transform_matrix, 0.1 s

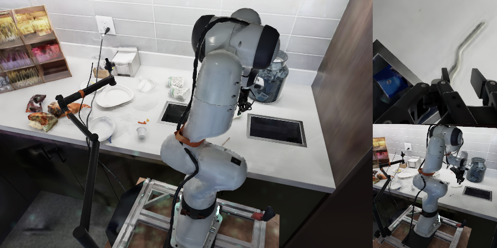R 545 -58 68, -2 3 -100, 63 77 1, 35. Camera -397 -75 877, 68 21 -71, 29 -96 0
matrix: -0.772 0.635 -0.022 0.545 0.634 0.773 0.034 -0.058 0.039 0.012 -0.999 0.068; gripper: 0.035

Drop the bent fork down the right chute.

matrix: -0.768 0.641 0.003 0.550 0.641 0.768 0.001 -0.049 -0.002 0.002 -1.000 0.066; gripper: 0.034
